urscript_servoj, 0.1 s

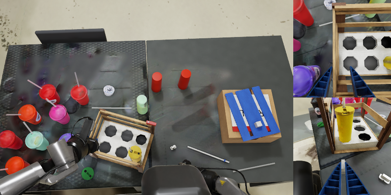R joints 17 -52 28 -121 86 -29 12, 210 -62 94, 32 82 -47, 93 -38 -3, 7. L joints -28 96 -45 -136 -129 -44 -139, 341 275 178, 47 -15 -87, -32 -95 0, 36. Camera 67 30 1308, 38 -1 -92, -3 -100 -1
servoj([0.2940, -0.9120, 0.4902, -2.1094, 1.5060, -0.5006, 0.2176]) # right
rq_move(237) # right
servoj([-0.4822, 1.6836, -0.7832, -2.3765, -2.2507, -0.7665, -2.4299]) # left
rq_move(163) # left

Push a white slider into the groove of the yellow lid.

servoj([0.1692, -0.9235, 0.5082, -2.2608, 1.7895, -0.5488, 0.6096]) # right
rq_move(255) # right
servoj([-0.4399, 1.6737, -0.7393, -2.3759, -2.2450, -0.7749, -2.4190]) # left
rq_move(165) # left
